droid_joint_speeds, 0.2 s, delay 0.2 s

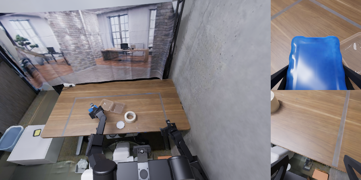R joints 4 36 2 -128 -35 -5 66, 364 -254 121, 73 23 -64, 33 -94 5, 98. L joints 36 -25 -19 79 12 50 -68, 575 410 112, 57 47 -67, 64 -76 1, 87. Camera -73 42 1156, 65 -4 -75, -7 -100 -1

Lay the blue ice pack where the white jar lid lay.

[0.00, 0.00, 0.00, 0.00, 0.00, 0.00, 0.00, 0.00, -0.05, 0.10, 0.14, -0.29, 0.18, -0.15, 0.45, 0.28]
